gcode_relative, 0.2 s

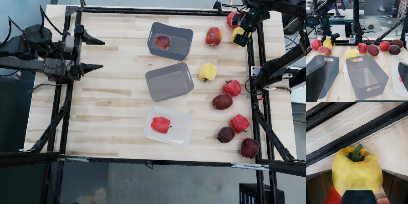R 230 -379 39, -1 0 -100, -89 45 1, 71. L 2 221 281, 1 -99 -17, -100 -1 0, 80. Camera -309 25 959, 21 1 -98, 3 -100 0

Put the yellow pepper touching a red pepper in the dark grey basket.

T1 G91 G1 X1.2 Y0.7 Z11.0 A0.0 B-0.1 C0.0 S30.1
T2 G91 G1 X0.0 Y0.0 Z0.0 A0.0 B0.0 C0.0 S80.4
